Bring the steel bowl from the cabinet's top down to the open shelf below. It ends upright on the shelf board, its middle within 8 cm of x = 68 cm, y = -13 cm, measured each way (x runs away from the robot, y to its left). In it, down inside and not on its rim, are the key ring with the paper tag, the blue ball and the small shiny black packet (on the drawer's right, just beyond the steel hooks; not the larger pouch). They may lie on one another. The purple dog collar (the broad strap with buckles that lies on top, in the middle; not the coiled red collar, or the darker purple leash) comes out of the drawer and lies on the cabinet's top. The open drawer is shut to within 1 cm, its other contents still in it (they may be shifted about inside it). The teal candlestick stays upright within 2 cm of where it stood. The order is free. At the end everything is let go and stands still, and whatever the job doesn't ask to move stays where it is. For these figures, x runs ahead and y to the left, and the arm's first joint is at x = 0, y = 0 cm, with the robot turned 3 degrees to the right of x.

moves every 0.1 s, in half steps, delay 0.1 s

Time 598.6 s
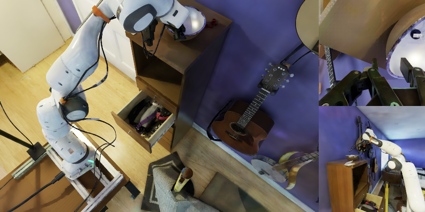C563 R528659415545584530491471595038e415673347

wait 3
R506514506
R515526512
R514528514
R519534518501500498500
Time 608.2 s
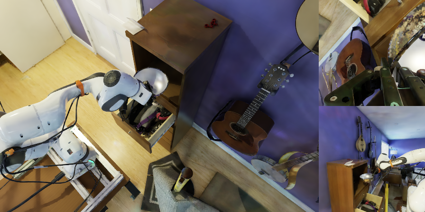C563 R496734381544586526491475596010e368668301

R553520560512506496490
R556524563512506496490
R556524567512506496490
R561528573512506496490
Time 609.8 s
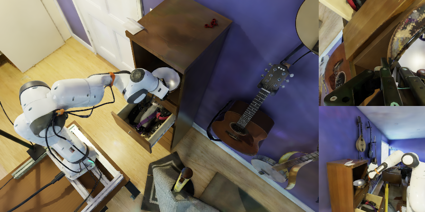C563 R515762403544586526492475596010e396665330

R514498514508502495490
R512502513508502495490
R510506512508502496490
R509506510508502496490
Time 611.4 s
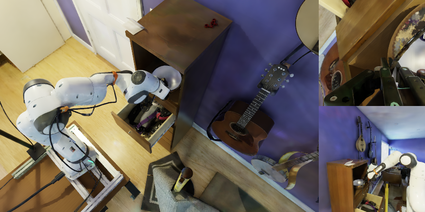C563 R518763406546584529492471595010e398665332

R499500497501500498528
R499500497500500500527
R498496499500500500518
R498492499501500498508
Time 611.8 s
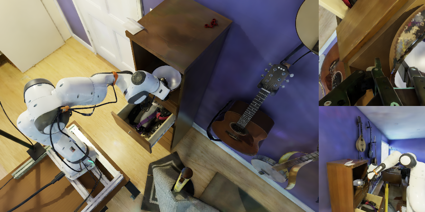C563 R518764406546584529492471595034e399665333

R498490499
R498490499
R496492499
R496494499
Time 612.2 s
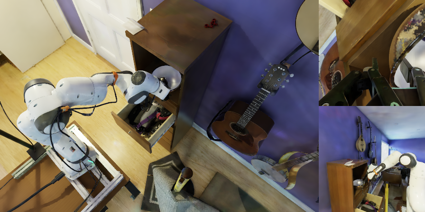C563 R518764406546584529492471595038e399665333

R496494499
R494496498
R494498498
R483478489
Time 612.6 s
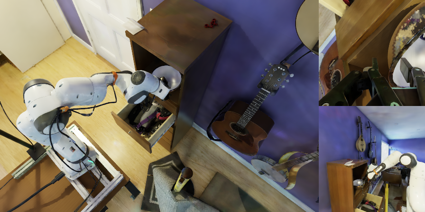C563 R518763406547583530491471595038e398665332

R471458481
R452440468500498506500
R434432455498494510500
R417450446496486518500
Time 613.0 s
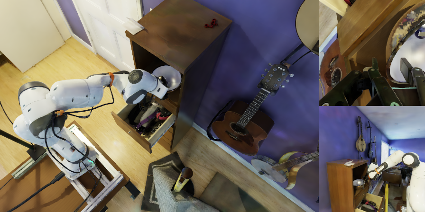C563 R515758404546583530491471595038e394664327

R407472440492476521500
R428492452494478517500
R429506455495474519500
R424516457496472524500
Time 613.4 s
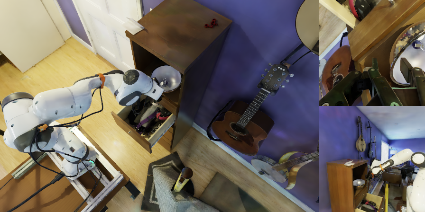C563 R504753396537588530485474595038e386664316

R429516466496472524500
R427522467497470526500
R422530468496466528500
R435528479497470525500
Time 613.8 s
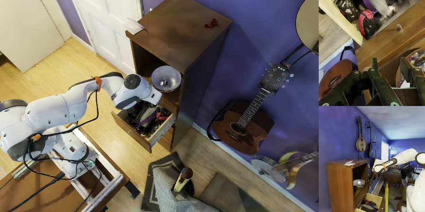C563 R495756389524593529476477594038e383665309

R442544483499470525508
R448558490499470525508
R455564494497472525506
R468576499498474523500
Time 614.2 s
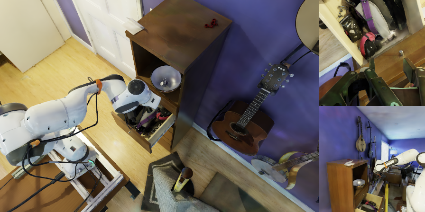C563 R486763384509596528466476591046e383665307

R481586506497476520500
R490596511497476520500
R498576512496482516500
R505578515496484516500
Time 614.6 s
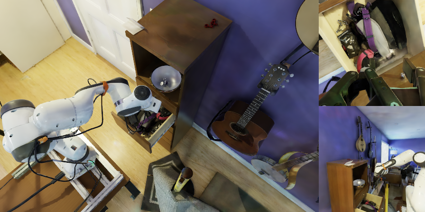C563 R480776383495596526457474587046e388665311

R509580516497484514500
R515588518497482514500
R520570516497486509500
R524576515497486509500
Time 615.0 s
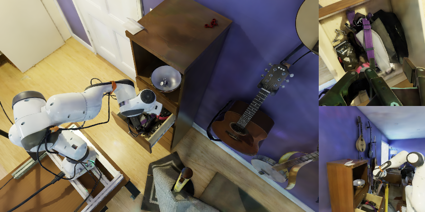C563 R477788383486596524452472583046e395665320

R525582518497486509500
R525592518496484511500
R527576514495488507500
R531582515495490507500
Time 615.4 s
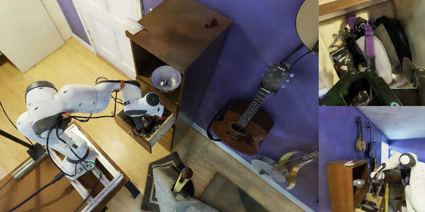C563 R477797384480596522449471581046e400666331

R529580519498492506500
R529580521499492504500
R527576520499492504500
R527556518499494502500
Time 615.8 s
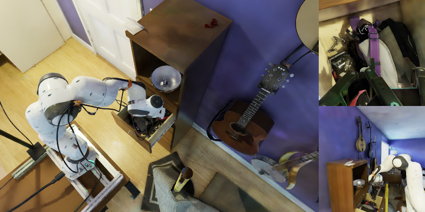C563 R477808384476595519447470579046e406669343

R530550517
R532542516
R530538517
R531536515
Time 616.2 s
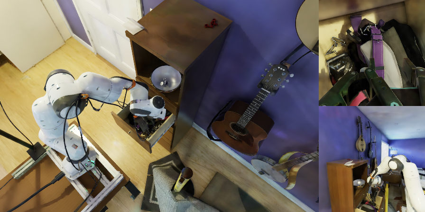C563 R477814385474595517445471578046e410672350

R529534515
R529532515
R528530517
R528530517
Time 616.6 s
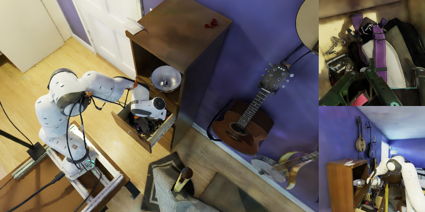C563 R478818385474595517445471578046e412674353

R526526516
R525522513
R525516513
R525512513
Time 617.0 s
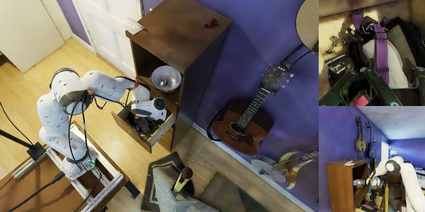C563 R478820386474595517445471578046e413675355

R525510513
R525510513
R520510509
R513510505
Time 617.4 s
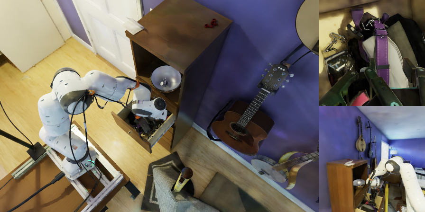C563 R480820387475595518445470578046e414676355

R508506503
R501502503
hold
R497496501
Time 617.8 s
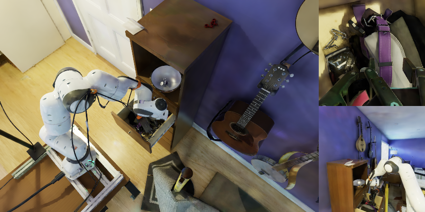C563 R482822387475595518445470578046e415677357

R498496499
R498496499
R498496499
R498496499
R498496499
R498496499
R498496499
R498496499
R498496499
R498496499
R496498499
R496498499
R496500499
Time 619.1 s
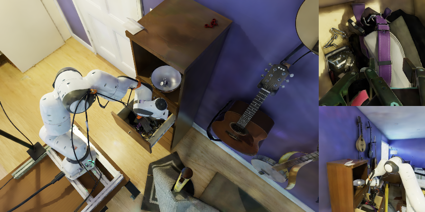C563 R482821388475595519445470578046e415677357

R494500498
R496500499
R496500499
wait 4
R494522504
R491542507
R490542509
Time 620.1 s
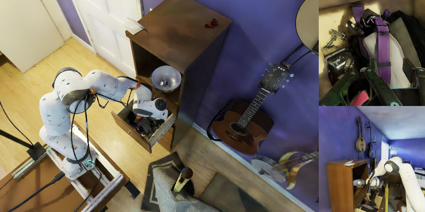C563 R481822387475595519445470578046e415677357

R492554510498496499500
R495556507
R497558508
R501550504
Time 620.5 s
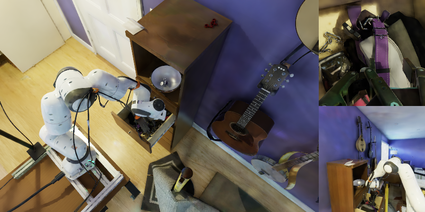C563 R478826389475595519445470578046e415678359

R502546505
R504540506
R506538506
R506536506
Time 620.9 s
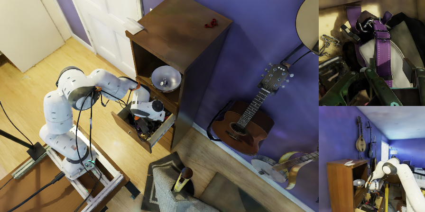C563 R477831389475595518445470578046e417680361

R508536507
R508538507
R508532507
R511528506500496500485
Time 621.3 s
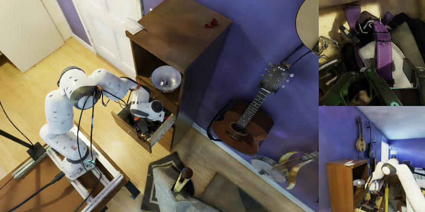C563 R476833390475595518445470578046e418681363

R512522507500496500485
R514520507500498500487
R514518507
R512518507
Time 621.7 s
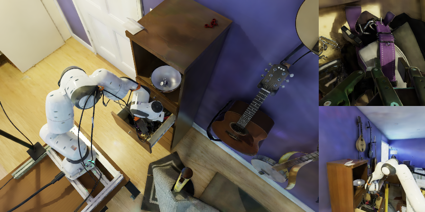C563 R476834390475595518445471578030e418682363

R511516506
R508514503
R504508501
hold
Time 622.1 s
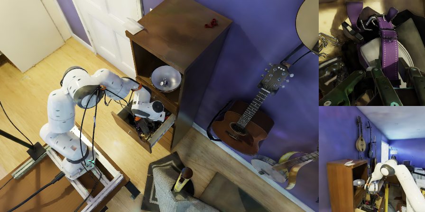C563 R477837390475595518444471578030e420684365

hold
R497494501
R496494501502500501470
R496494501502500501470
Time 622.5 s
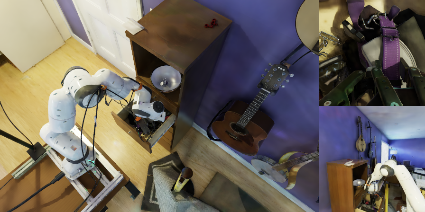C563 R478837390475595517444471578029e420685365

R496494499502500501473
R496494501502500501476
R496494501502500501477
R496494501502500501477
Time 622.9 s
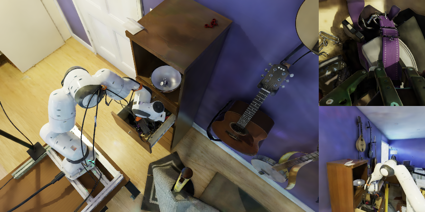C563 R478837390475595518444471577023e420685365

R496494501
R496494501
R496496501
R496496501
R496496499
